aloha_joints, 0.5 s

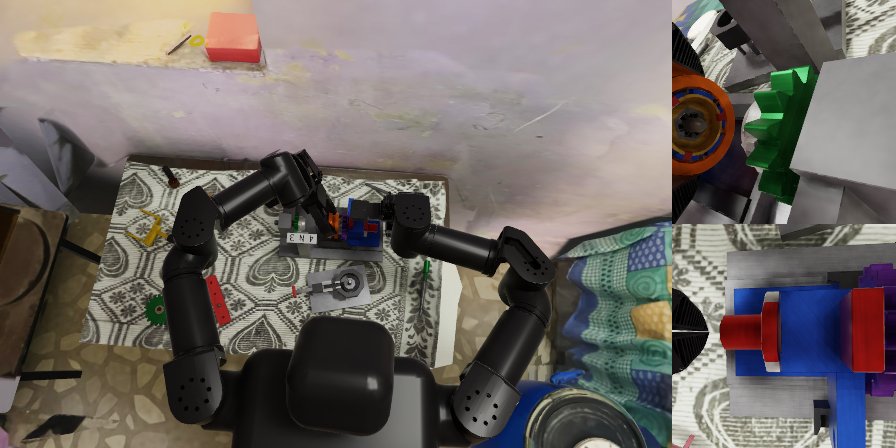R joints -79 -36 92 -110 -3 73 72, 448 -133 64, 0 0 -100, 100 1 0, 0. L joints -86 23 -98 -69 -128 -44 71, 447 32 83, -42 -50 -76, 87 2 -49, 72. Camera 68 15 1243, 32 1 -95, 6 -100 1
[-1.507, 0.399, -1.704, -1.199, -2.226, -0.774, 1.231, 0.76, -1.382, -0.629, 1.598, -1.915, -0.045, 1.272, 1.252, 0.00]

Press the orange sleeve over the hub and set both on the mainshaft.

[-1.505, 0.396, -1.701, -1.197, -2.226, -0.773, 1.232, 0.96, -1.382, -0.629, 1.598, -1.915, -0.045, 1.272, 1.252, 0.00]
